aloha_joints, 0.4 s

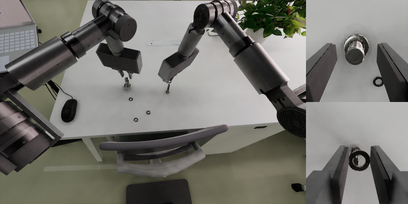R joints 161 -107 -104 -31 12 91 -14, 613 -39 86, 16 13 -98, 60 -80 -1, 18. L joints -141 -96 144 -60 -31 87 -29, 648 151 85, 19 -8 -98, -35 -94 1, 32. Camera 207 97 560, 52 -9 -85, -10 -99 5
[-2.457, -1.678, 2.514, -1.042, -0.543, 1.512, -0.500, 0.40, 2.817, -1.868, -1.821, -0.534, 0.206, 1.589, -0.249, 0.22]

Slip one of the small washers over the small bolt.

[-2.457, -1.678, 2.514, -1.042, -0.543, 1.512, -0.500, 0.40, 2.806, -1.867, -1.824, -0.544, 0.206, 1.590, -0.248, 0.19]
